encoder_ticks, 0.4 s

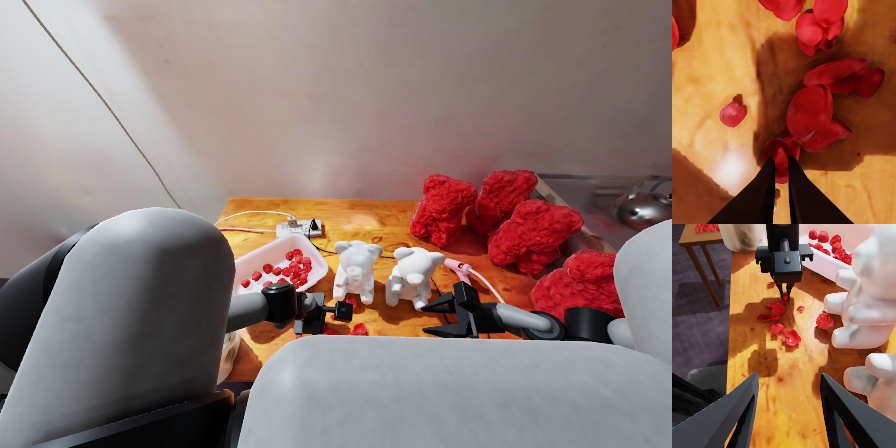R joints -21 94 -72 -123 19 -28 -25, 262 -140 159, 14 85 -50, 99 -17 0, 44. L joints -14 61 -65 -127 -23 43 -43, 294 107 15, -2 -24 -97, -100 8 0, 9. Torso joints 675. Base. Camera 64 61 661, 69 1 -72, 2 -100 1
1814,3117,1234,647,2266,1724,1769,44,1894,2740,1311,600,1788,2538,1559,9,675,0,0,2048

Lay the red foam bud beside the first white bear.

1814,3116,1234,647,2266,1724,1769,33,1858,2801,1311,498,1828,2559,1549,6,675,0,0,2048
